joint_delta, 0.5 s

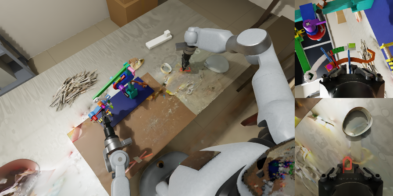R joints 17 50 -95 44 40 -24 -57, 565 -464 43, -1 -1 -100, 87 -50 0, 25. L joints 84 -66 -12 -108 87 15 6, 533 163 173, 98 -18 -12, -7 27 -96, 13. Camera 138 129 960, 36 -24 -90, -55 -83 0

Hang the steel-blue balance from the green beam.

R534406551682575389570475 L573529493442510508498499
